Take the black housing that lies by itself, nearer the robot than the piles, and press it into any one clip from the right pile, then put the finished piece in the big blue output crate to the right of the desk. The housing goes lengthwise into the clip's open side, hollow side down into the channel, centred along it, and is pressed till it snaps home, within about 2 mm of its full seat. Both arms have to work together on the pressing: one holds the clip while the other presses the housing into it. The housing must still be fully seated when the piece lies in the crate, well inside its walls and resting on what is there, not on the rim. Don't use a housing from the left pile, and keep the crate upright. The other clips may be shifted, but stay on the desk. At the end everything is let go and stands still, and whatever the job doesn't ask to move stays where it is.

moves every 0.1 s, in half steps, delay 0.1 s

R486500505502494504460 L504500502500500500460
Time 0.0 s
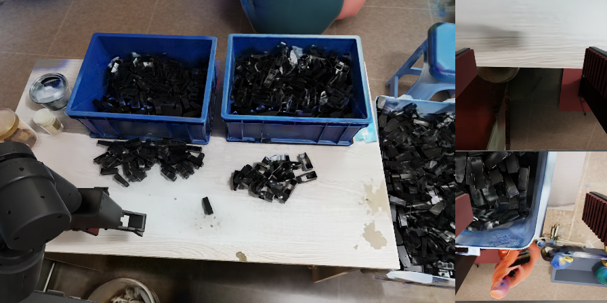C564 R666667290501600500600499496087e689635244 L435665285499600501600501498087e408638247

R472496507506488506460 L508502502500500500460
R439494519513474513467 L516502503502496500470e478484501
R411492526519462521487e504504492 L524502505504494502490e472478503
R388490534523452529500e507508486 L530502508504496504505
R376492534526444531500 L539502512506494502500
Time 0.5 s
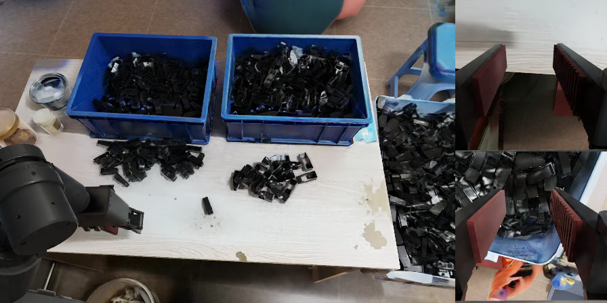C564 R651666295486599510597512520040e687637242 L439666287499600503600501503043e406636248

R370492537528446531500 L553502517508490502500e511488519
R370492535526446531500 L561502519508488502500e513484525
R370492535526446533500 L561502521508488502500
R370492535526446533500 L565502523510488501500
R369492533524446531500 L569502521510488501500
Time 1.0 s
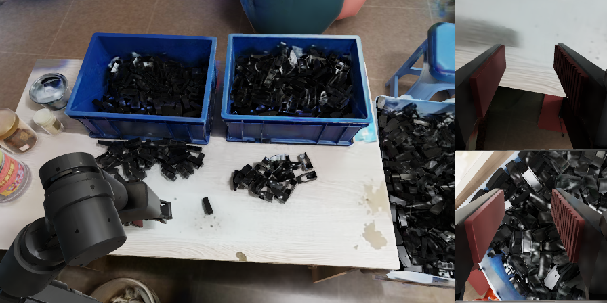C564 R618665305452586518567523570041e682643238 L453666292497599511599501516044e412634253

R369492533524448531500 L569502521510488501500e544492530
R369488533524448533500 L567502521510488503500e541488528
R369488533522446533500 L565502521508488504500
R368488535522446533500 L561504519508490502500
R368486535524446533500 L553506515508492502500
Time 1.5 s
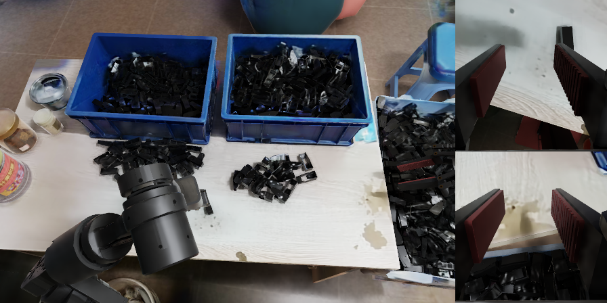C564 R584664315424564503516514598041e670642243 L470666298494598520595500530044e423633259

R377498528517458525500 L541516510504494502500
R389510524511468519500 L530524508502496502500
R407526515505482512500 L518528503
R420538508498494504500 L512528499
R446530503 L506520498
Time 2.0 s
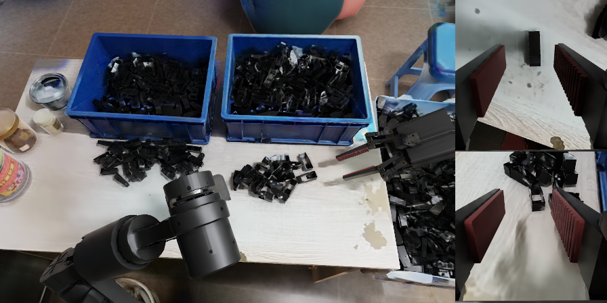C564 R556669321414550486484500599041e651631256 L479671302492597524594499534044e430634260

R466520500 L504514498
R484504501 L502508498
R496494502
R498492502
R500492502
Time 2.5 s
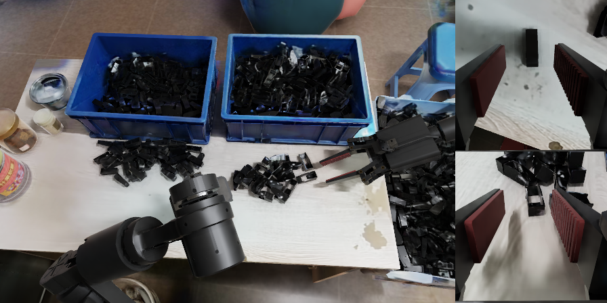C564 R550674321415550485484501599041e646629257 L480673302492597523594499535044e429635259

R500492500
R500494500
hold
hold
hold
R496510500500500500496 L502508500500500500485
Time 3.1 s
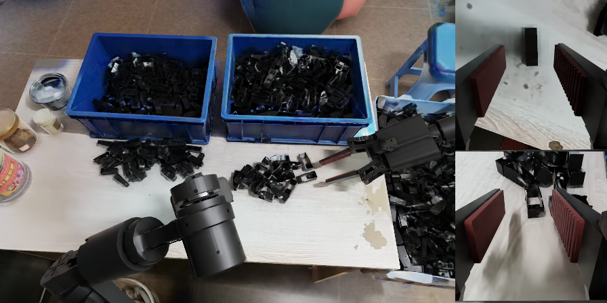C564 R549674321415550485483501599041e646629257 L480673301492597523594499534044e429635259

R490522500 L502518500500498500485
R482528499 L502526498500496500490
R476528497 L502532498
R476518497 L502528498
R478508495 L500522498
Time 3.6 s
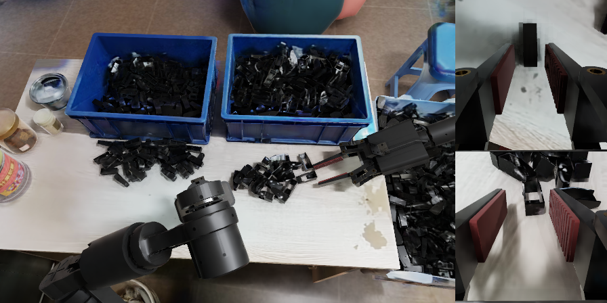C564 R546679321415550485483501599038e643628257 L480679301492597523593500536028e428637257

R488502497 L500510500
hold
hold
hold
R500500502500500500462 L500500500500498500472
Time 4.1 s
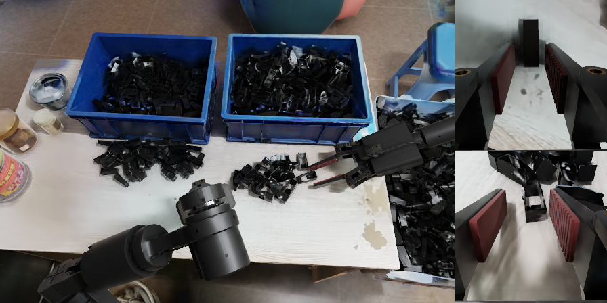C564 R544680320414550485483501599038e642628257 L480681301491597523593500536028e428638256

R500500500500500500462 L500500500500498500472
R500500500500500500475 L500500500500500500483
R500502500500500500482 L500500500500500500491
R500500500500500500482 L500500500500500500488
R500500500500500500482 L500500500500500500488
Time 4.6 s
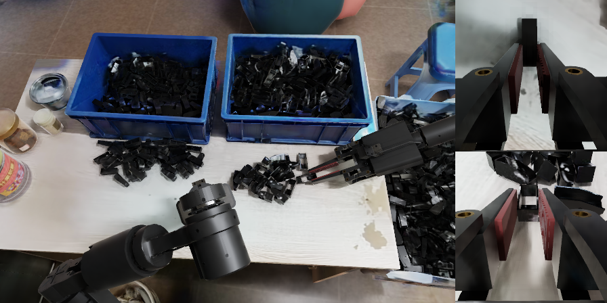C564 R543679321414550485483500599018e642628257 L480681301491597523593500536012e428637256

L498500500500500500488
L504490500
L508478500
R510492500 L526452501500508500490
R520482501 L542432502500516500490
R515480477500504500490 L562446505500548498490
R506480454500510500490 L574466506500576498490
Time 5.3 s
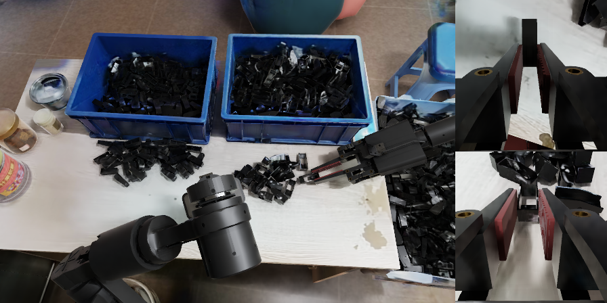C564 R545677320415550486484501599018e643630255 L487671301494597523597500524013e434634261

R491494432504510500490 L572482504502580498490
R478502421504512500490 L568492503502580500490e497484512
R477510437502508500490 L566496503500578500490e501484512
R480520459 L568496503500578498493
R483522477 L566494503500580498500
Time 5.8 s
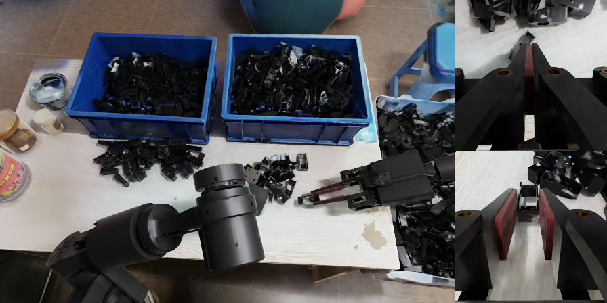C564 R542676305414550494493500600018e649647238 L506668301512597521586500449000e434628266

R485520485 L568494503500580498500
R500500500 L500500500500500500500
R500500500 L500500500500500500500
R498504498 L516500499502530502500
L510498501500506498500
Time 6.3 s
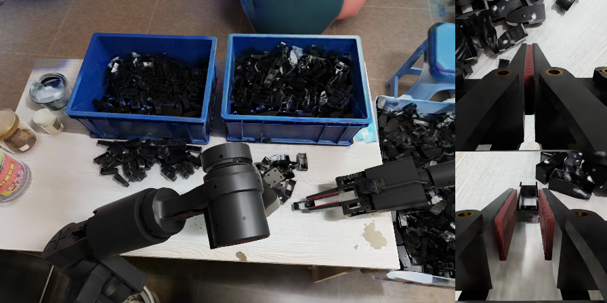C564 R540678303414550494493500600018e648649236 L514668301519597515560501420000e433624268

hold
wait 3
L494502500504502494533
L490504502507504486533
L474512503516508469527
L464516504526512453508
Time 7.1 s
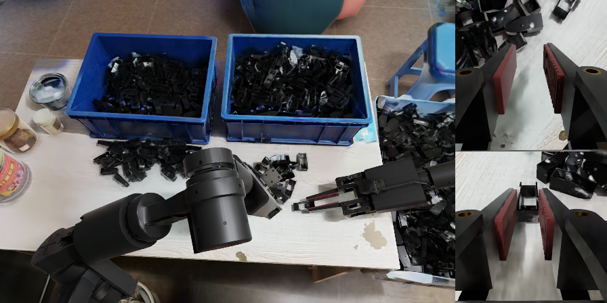C564 R540679303414550494493500600018e648649236 L515667302529594519556499417028e425627262

L448524503531512444500
L440528503533512438500
L438532499527508441500
L440532499521506445500e446512296
L462544496510502463500e492514380
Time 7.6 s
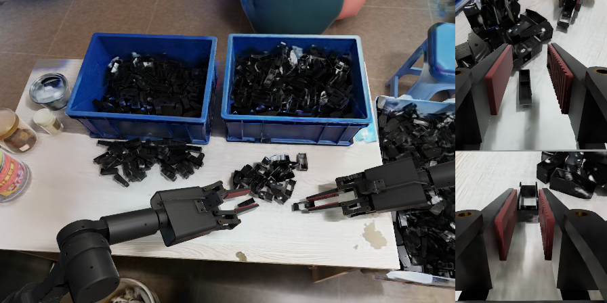C564 R540679303414550494493500600018e648649236 L504671304574557535541503409032e390640214

L478546505503498476500
L494540502499498488500
L502532502496498496500
L504518502
L502506502
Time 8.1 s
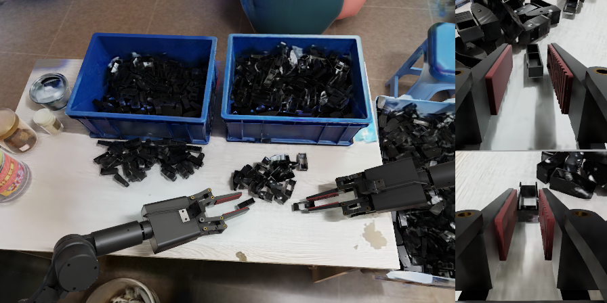C564 R540679303414550494493500600018e648649236 L500680305582545536540500409032e390643199

hold
hold
hold
L500500500500500500468
L500500500500500500468
L500500500500500500480
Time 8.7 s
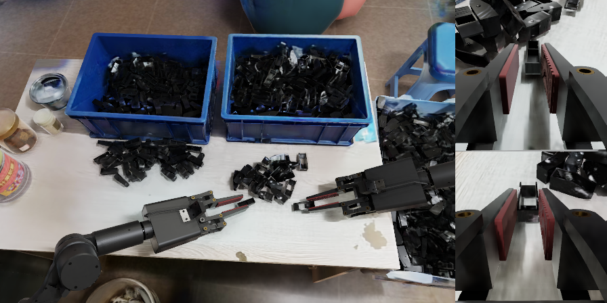C564 R540679303414550494493500600018e648649236 L501680305582545536540500409011e391643199

hold
hold
hold
hold
hold
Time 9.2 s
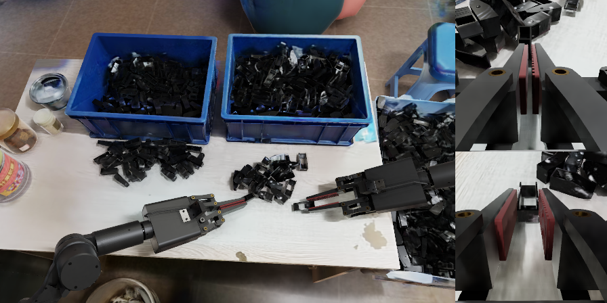C564 R540679303414550494493500600018e648649236 L501680305582545536540500409003e390643200

hold
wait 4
L496490498498500504496
L492480496496500508496
L488466493493506524500
L486456493490512541500
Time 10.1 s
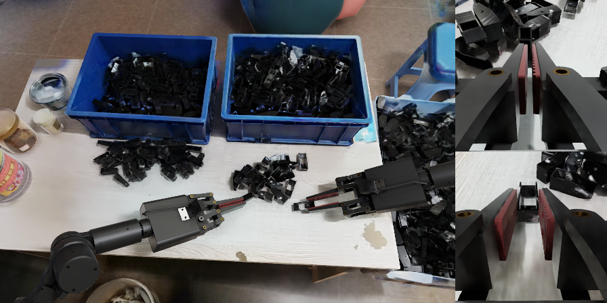C564 R540679303414550494493500600018e648649236 L500678304580550534541498409004e389640205

L494462498491526557500
L500472506489536567500
L505470516491536569496
L505472516491534569497
L503478514498534570496
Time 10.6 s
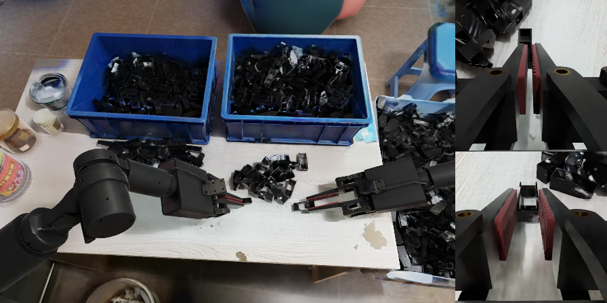C564 R540679303414550494493500600018e648649236 L498672302545589509517501401004e396621250

L505482512502532572496
L506488508504532572496
L504494504506532572496
L502498504510532572496
L502504502512532572496
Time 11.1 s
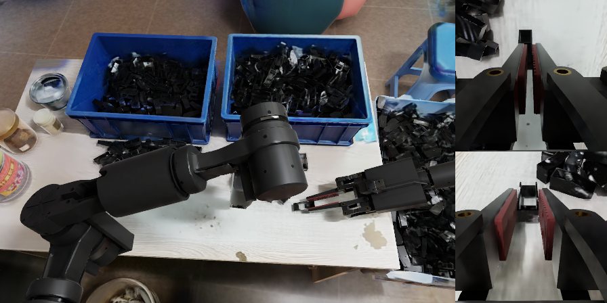C564 R540679303414550494493500600018e648649236 L497671303482598505486502401004e439605278

L502508502520530571496e663498480
L500510502523532569496
L502512498521530559496
L502512498518524549496
L502514498514516535496
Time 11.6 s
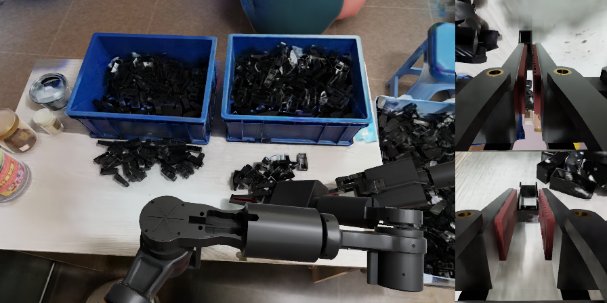C564 R540679303414550494493500600018e648649236 L496674304434569531459501409005e476605272

L500516500511510525496
L502518498507504516496
L502518498504502508496
L500510500
L500508498
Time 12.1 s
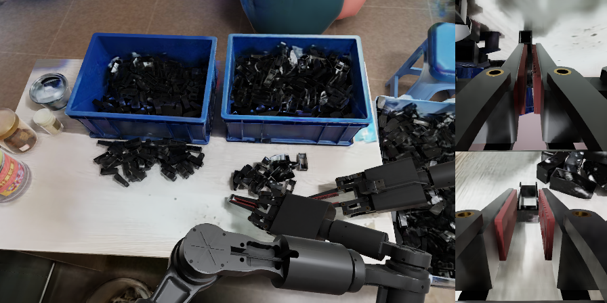C564 R540679303414550494493500600018e648649236 L495676305425553541452501412004e487609265

L502508498
L502506498
L500506498
L500508498
L502506498
L502506498
L502508498
L502508498
L502506498
L500506498
L502506498
L500508494498500500524
L498508490498500500524
L498506490498500498520
L500506492500500498505
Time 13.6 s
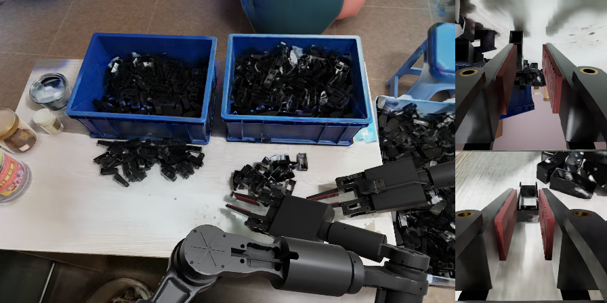C564 R540679303414550494493500600018e648649236 L494676304425552541453501412025e486609265

L500506496
L502506496
L502506496
L502506498
L502506498
L502506498
L502506498
L502506496
L502506496
L502506498
L502506498
L502506498
L502506498
L498496496494500492500
L494484496489500485500
L487482489480500469500
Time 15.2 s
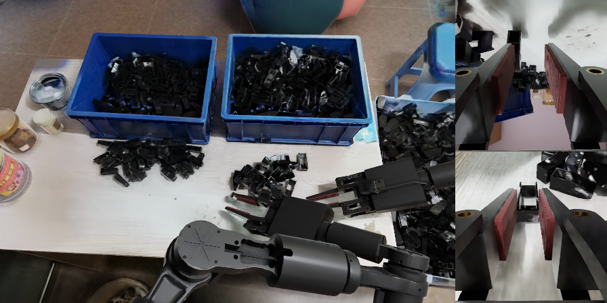C564 R540679303414550494493500600018e648649236 L495676303427556539453501412027e481609267

L479482483476500455500
L473488483473500447500
L469494486471498443500
L471500489473498449500
L474504493476498457500
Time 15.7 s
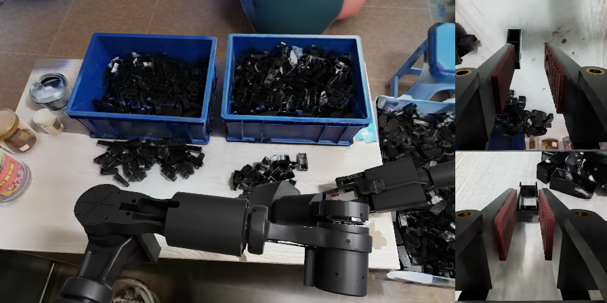C564 R540679303414550494493500600018e648649236 L490673299460589523452501412027e451605278

L480508499485498471500
L486512501491496482500
L494512498496498492500
L496510500
L496508502
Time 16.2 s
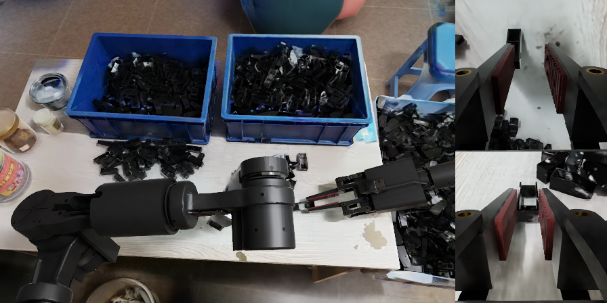C564 R540679303414550494493500600018e648649236 L487675298478597513453501412027e431607277

L494508504
L490510504502500506500
L490512504505500512500
L500500500500500500500
L500500500500500500500
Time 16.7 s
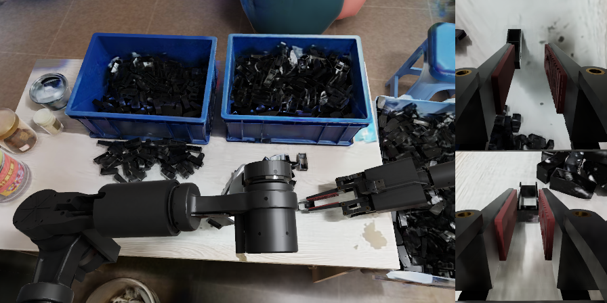C564 R540679303414550494493500600018e648649236 L486675300476596515453502412027e432607277

L500514492
L504504492
L510496492
L510496494
L504498498
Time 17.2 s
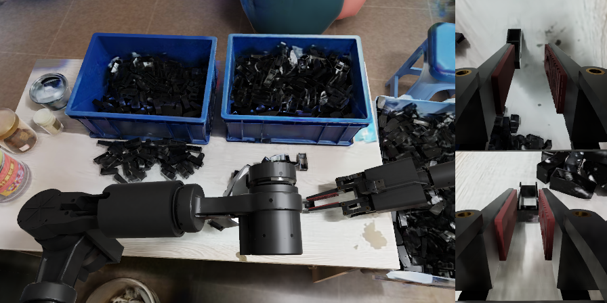C564 R540679303414550494493500600018e648649236 L487675298475596514453501412027e433607277

hold
hold
L500496500502500506500
L502490500505500512500
L504490502513502527500
L506490504522502541500
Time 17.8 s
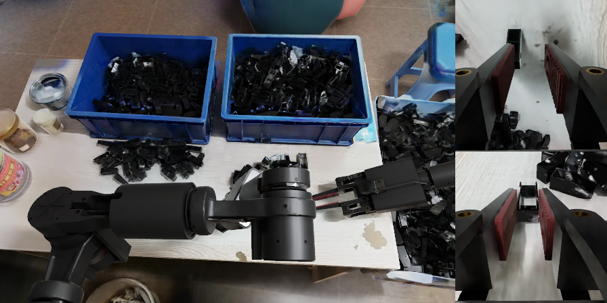C564 R540679303414550494493500600018e648649236 L487674298468593516454500411027e440607277

L510496503526502549500
L512500503529502551500
L512504501526502549500
L510508501524502547500
L510512500518502535500
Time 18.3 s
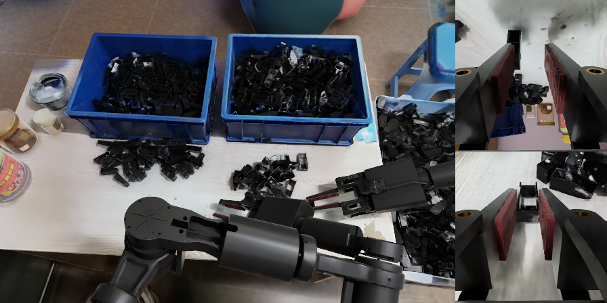C564 R540679303414550494493500600018e648649236 L488674299432565535454500411027e469608273

L508512498511502521500
L504510498504500510500
L502508498
L502506498
L504506498
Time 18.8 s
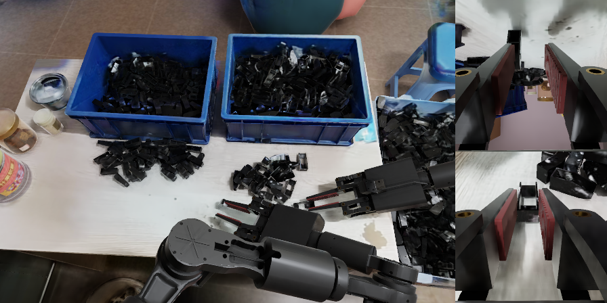C564 R540679303414550494493500600018e648649236 L489676299424551540453500412027e481611267

L506506496
L508506496
L508508496
L510508494
L512508493
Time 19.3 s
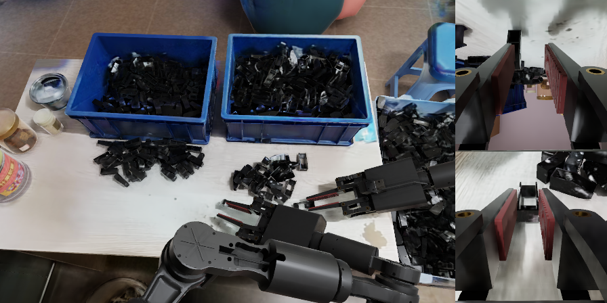C564 R540679303414550494493500600018e648649236 L490676299424550540454501411027e483611266

L512508493
L512508491
L512508491
L508510494
L504508496e502492502
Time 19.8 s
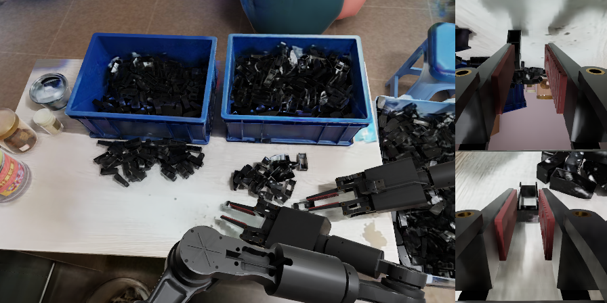C564 R540679303414550494493500600018e648649236 L492676298423550541454501411027e485611265

L504508498e502492504
L504508498
L504508496
L504508498
L504508498
L504508496
L504508496
L502508498
L504508498
L504508496
L502508496
L504508496
L508510496
L508512494
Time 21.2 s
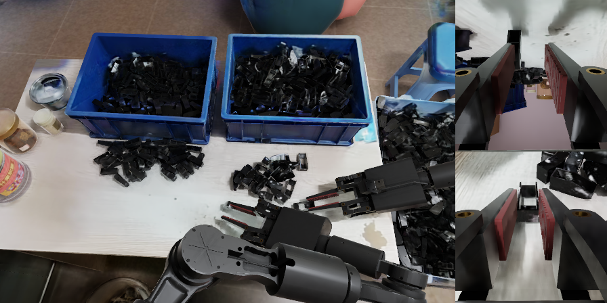C564 R540679303414550494493500600018e648649236 L492676298423550541454502411027e486610265

L508512494
L508512494
L508512494
L510512494
L510512494
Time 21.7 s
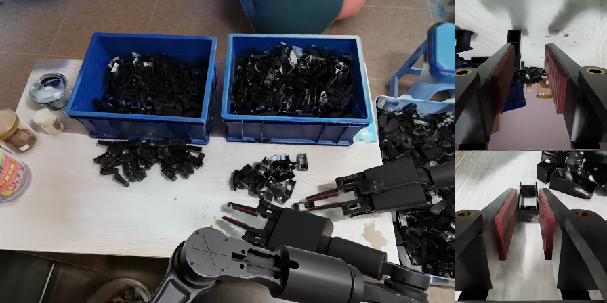C564 R540679303414550494493500600018e648649236 L493676298423549541454502411027e487611264

L508512494
L506512494
L506512496
L506512496
L504512494
L504512496
L506512496
L506512496
L504512496
L504512496
L504512496
L504512496
L506512496
L506512498
L506512500
L508512504
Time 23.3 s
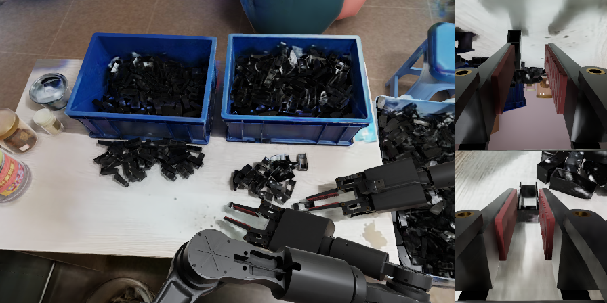C564 R540679303414550494493500600018e648649236 L494676298423549541454502411027e488611264

L510514505
L510514505
L510514505
L512514507
L500500500500500500500
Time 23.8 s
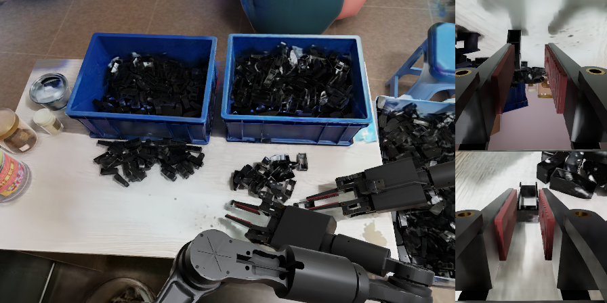C564 R540679303414550494493500600018e648649236 L495676299423549540454501411027e488610263

L500500500500500500500
L500510490
L500504492
L500504496
L500504496
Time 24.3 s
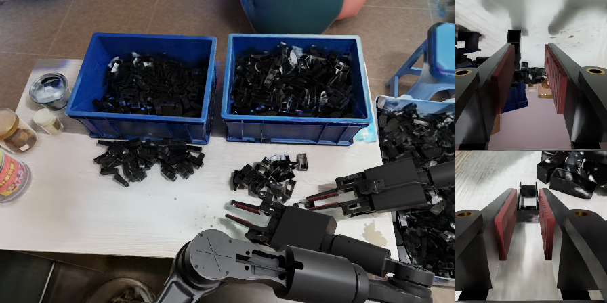C564 R540679303414550494493500600018e648649236 L494676299423549541454502411027e488610263

L500504498
L498498498494502492500
L496488496489504487500
L490482497482494467500
L486480495476484451500
L480484495473476441500
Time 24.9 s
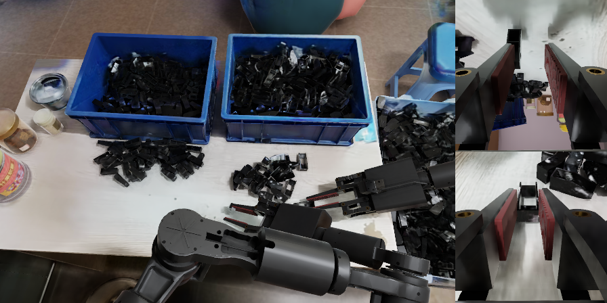C564 R540679303414550494493500600018e648649236 L493674297433566533456499410027e475607270

L476490497473470435500
L472496497477468433500
L474498497483466433500
L476502497483466433500
L478504497481464433500
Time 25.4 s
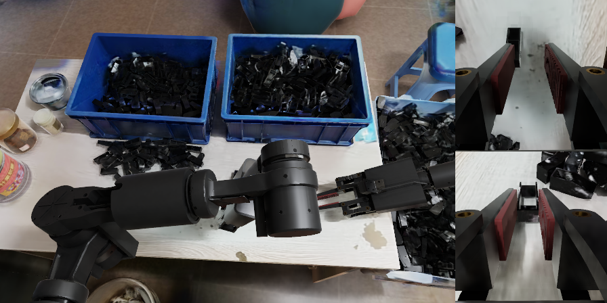C564 R540679303414550494493500600018e648649236 L490673295481598503481499402027e435607276

L480504499475468437500
L482508499471476441500
L484504503460488458500e454530462
L486502503449502473500e528516509
L500498502453508486500
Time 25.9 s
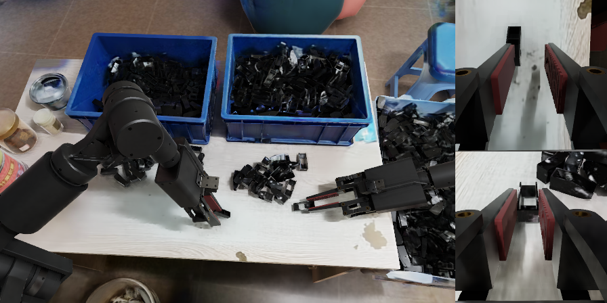C564 R540679303414550494493500600018e648649236 L485674295530592475493476403027e405614264

L504496504464508496500
L504498502502496500500
L506502500536484502500
L502506494556484501500
L498510494564480501500
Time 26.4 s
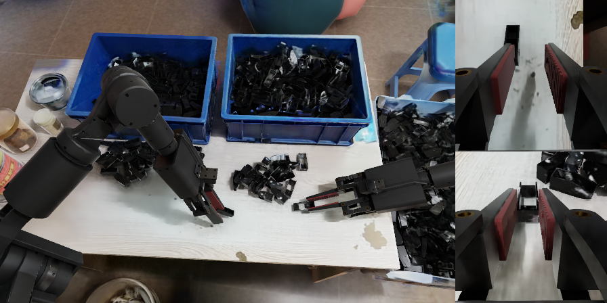C564 R540679303414550494493500600018e648649236 L487673296534591475496475403027e406615264

L496512490558484501500
L498508490548488502500
L498504492506500502500e497512488
L496498492468514502500e540502540
L500488504446516497500
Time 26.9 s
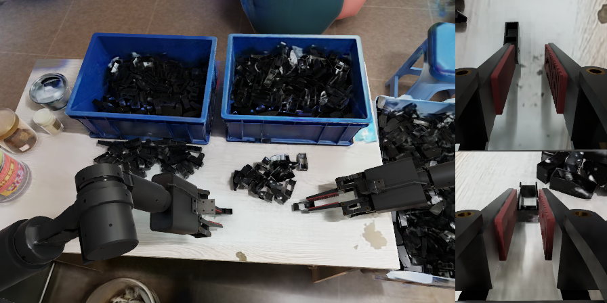C564 R540679303414550494493500600018e648649236 L486676294533594506504504400027e393618251

L502486506438520497500
L504484508442518497500
L504486510450514497500
L508494506492500498500
L510500501534486502500
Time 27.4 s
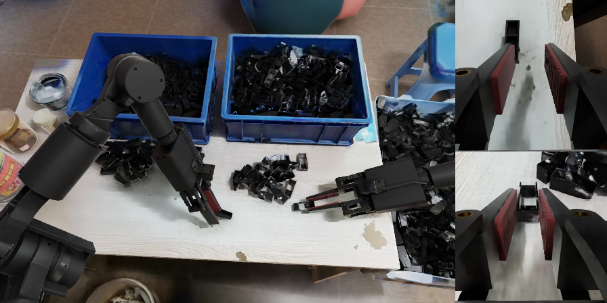C564 R540679303414550494493500600018e648649236 L486674296533585460489461409027e411614267

L500508494556482501500
L496510492564480501500
L496510492556482503500e424524418
L496510492546486504500e453526432
L498506494508500500500
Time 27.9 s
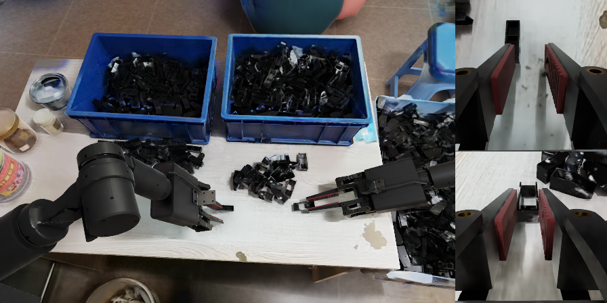C564 R540679303414550494493500600018e648649236 L487675296533594510508507401027e393618252

L498500490472514499500
L500492504478506499500
L504492506
hold
hold
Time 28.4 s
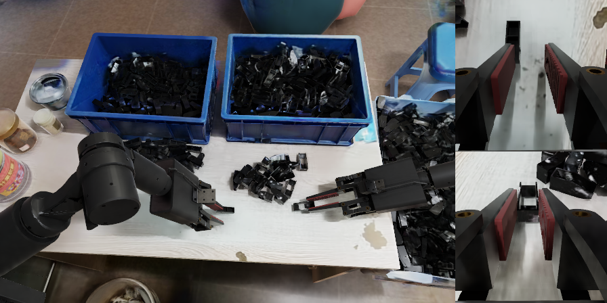C564 R540679303414550494493500600018e648649236 L487674295534594501503500400027e396617255

hold
L498500502474508499500
L496498504450518499500
L503492512444518497500
L504492508442516497500
L508498504486500499500
L510504503532484500500
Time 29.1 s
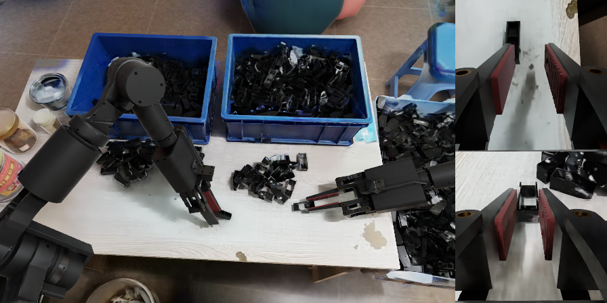C564 R540679303414550494493500600018e648649236 L486675296533586461490462408027e411614266

L502508494556484501500
L496510494564480503500
L498510492558484503500e422524416
L498510490548486502500e450526428
L498504492506500500500
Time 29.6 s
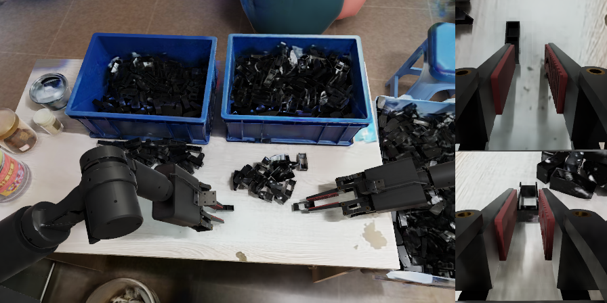C564 R540679303414550494493500600018e648649236 L487676297534594511508509401027e393618252

L496498490468516500500
L498488508448516499500
L500484508438520497500
L506482510442516497500
L504486510448512499500
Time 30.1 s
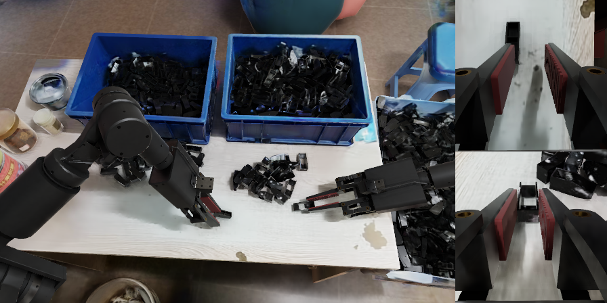C564 R540679303414550494493500600018e648649236 L485676295533590473493474404027e402616260

L506496506492500498500
L510500501534486500500
L500508496556482501500
L498510492564480503500e399528407
L496510490556484503500e424526416
